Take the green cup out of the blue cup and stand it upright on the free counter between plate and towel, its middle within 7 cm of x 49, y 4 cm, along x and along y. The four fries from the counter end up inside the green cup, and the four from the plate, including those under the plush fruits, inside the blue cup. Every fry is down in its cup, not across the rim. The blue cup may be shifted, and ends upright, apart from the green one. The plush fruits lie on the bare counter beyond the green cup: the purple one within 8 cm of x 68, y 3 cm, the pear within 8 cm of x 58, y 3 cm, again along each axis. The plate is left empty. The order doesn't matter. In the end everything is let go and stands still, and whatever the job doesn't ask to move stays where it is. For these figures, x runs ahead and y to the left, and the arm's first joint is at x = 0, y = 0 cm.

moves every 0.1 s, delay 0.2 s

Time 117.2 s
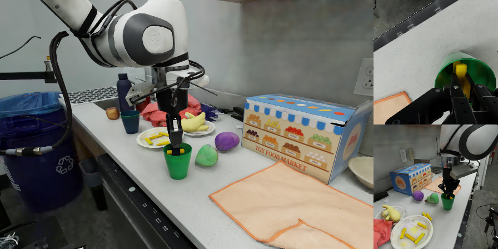C522 R491570373502600499485501599013e420446296

R504512505
R503512505
R503512505
R503512505
R503510505
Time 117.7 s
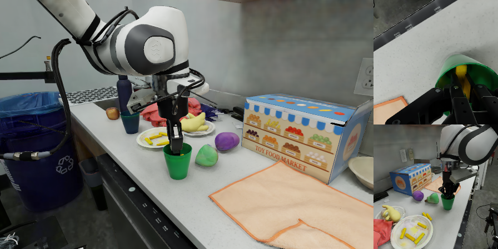C522 R491573373502600499485501599013e422447298

R503507505
R504505505
R504503505
R504502504
R503502504
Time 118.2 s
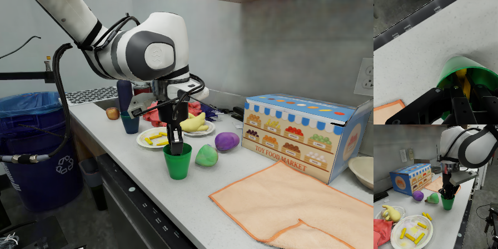C522 R492575373502600499485501599013e423447299

R503502504
R503502505
R503502505
R503502505
R503502505
R503502505
R503502504
R503501504
R502500504
R502500504
R501499504
R501499504
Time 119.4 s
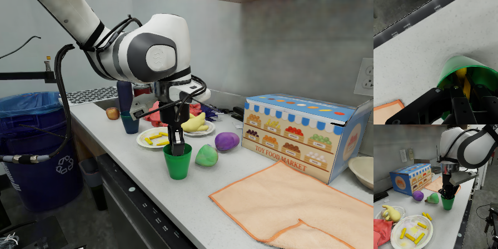C522 R492576373501600500484500599013e423447299

R501499504
R501499504
R501499504
R501499504
R501500503
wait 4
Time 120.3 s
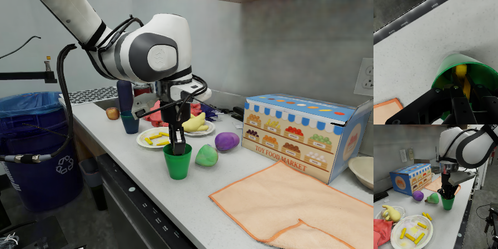C522 R493576374501600500484500599013e424447300

hold
R499499499500500501514
R499499499500500501509
R499500499499500501509
hold
hold
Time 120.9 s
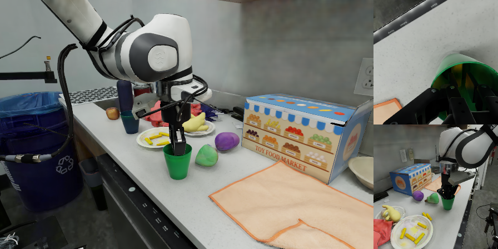C522 R493576374500600501484499599021e424447300

R499499498
R499499498
R499499498
R499499498
R499499498
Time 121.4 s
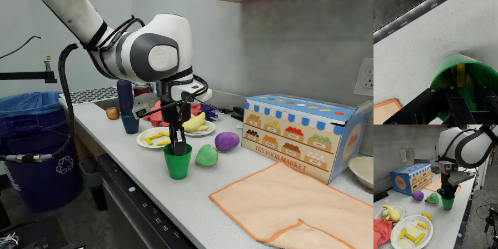C522 R493576374500600500483500599021e424447300

R499499498
R499481498
R499463499
R501448507
R501439513
R501453525501502499500
R502471535501503499500
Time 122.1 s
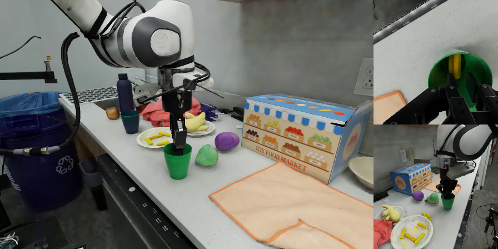C522 R493565376499600499483501599021e422447299

R502488538500505499500
R503503543499505500500
R505512547499506500500
R506515546499506500500
R508518547499506500500
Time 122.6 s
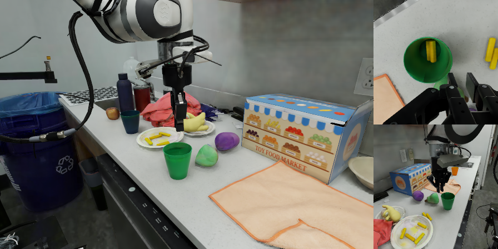C522 R494557389500600501484499599021e424448301

R509518544499506500500
R509517541499506499500
R508514533498505499500
R506515525498504499500
R505515517498503498500
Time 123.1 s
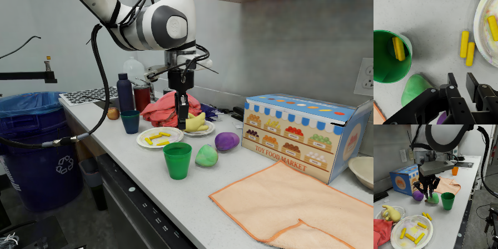C522 R496563404499600501488498599021e431452312

R505515512498503498500
R504514509498503498500
R504512508499503497500
R504511508499503497500
R504511508499503496500
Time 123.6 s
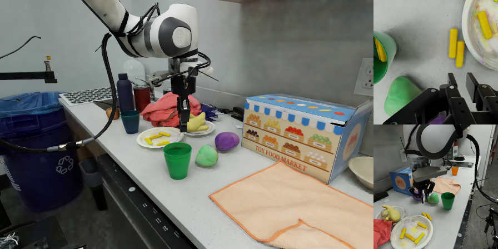C522 R496567408497600500489499599021e435455317

R504511508500503496500
R505510508500502496500
R505507506500502496500
R505505505500502496500
R504503504499502496500
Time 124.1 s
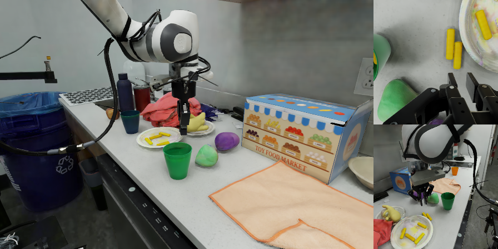C522 R496570409497600500489499599021e436456319

R504502503499502496500
R504502503499502496500
R504502502499502496500
R504502502499502496500
R503503502499502496500
R503503502499502496500
R503503502499502496500
R504503502499502496500
R504503502499502496500
R503502502500502497500
R504502501500502497500
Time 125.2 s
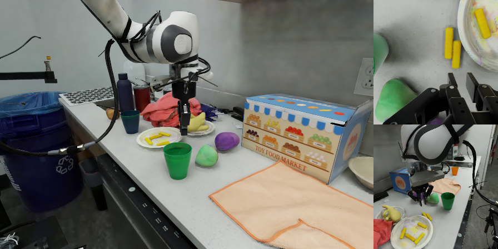C522 R497571410497600500489500599021e437457319

R504501501500502497500
R504502501500502497500
R503515502500501497508
R503525502500500497508
R502527501499500497507
R502528500
R501525499
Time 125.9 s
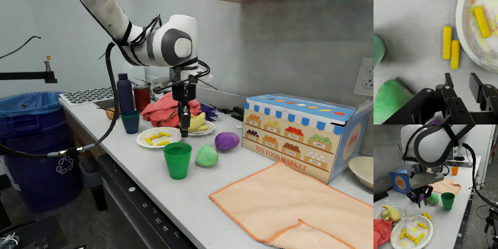C522 R497573411498600501490499599030e437458320

R502517499
R502515498
R502514498
R501511497500501497500
R501512497500501497500
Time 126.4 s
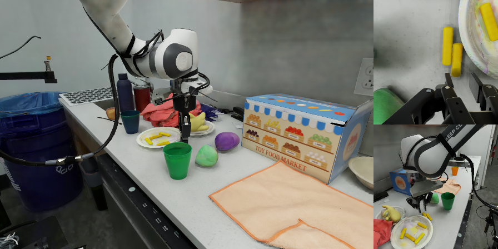C522 R497581412497600500489500599030e440460324

R501511497500501497500
R501510497500501497500
R501508496500501497500
R501505496500501497500
R499503496500501497500
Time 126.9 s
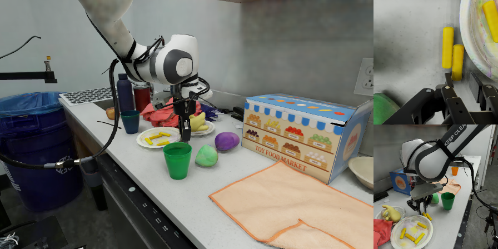C522 R497585412497600500489499599030e441461325

R497502496500501497500
R495503496500501497500
R494503495499501497500
R495502495499501497500
R497501495500501497500
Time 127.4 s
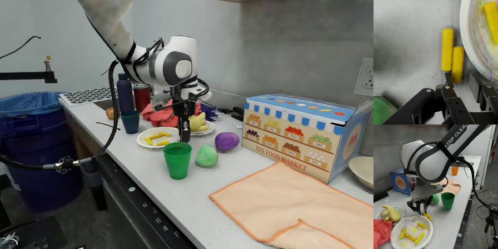C522 R496586412497600500489499599030e441462325

R499501495500501497500
R500500494500501497500
R500500494500501497500
R500500494500501497500
R500500494500501497500
R500500494500501497500
R500500494500501497500
R499499494
R499498495
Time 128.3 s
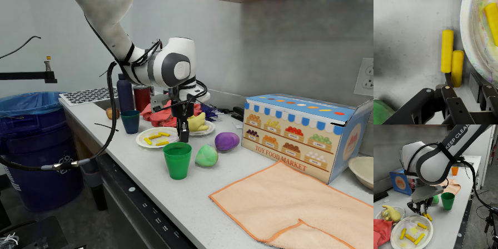C522 R496586412498600500489499599030e440461325

R499498496
R500498497
R501498498
R501498499
R501498499
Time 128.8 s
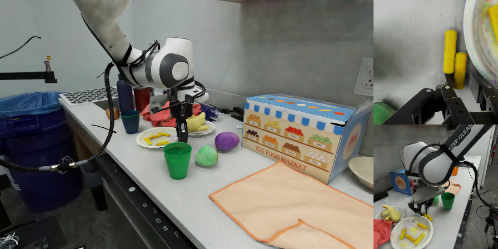C522 R495586411500600500489500599030e440461324

hold
hold
R500499499500500500471
R500499499500500500471
R500499500500500500473
R500499500500500500483
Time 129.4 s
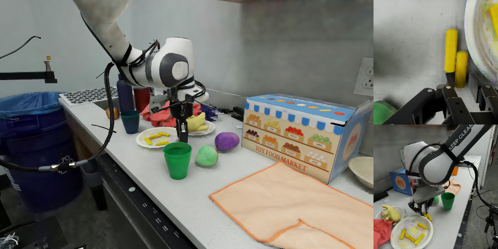C522 R495586411500600500489500599017e439461324

R500500500500500500488
R500500500500500500488
R500500500500500500488
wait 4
R505499501
R510498501
R514495501
R517492503
R516482504
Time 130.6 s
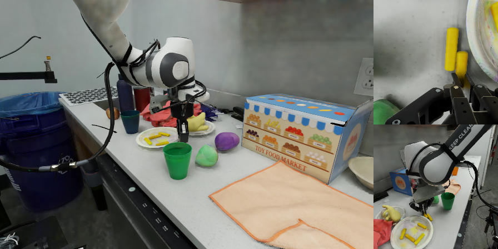C522 R497586410500600500490500600012e439460324

R513474503
R509459501
R505446500498498502490
R501441488499498502490
R497442476499497502490
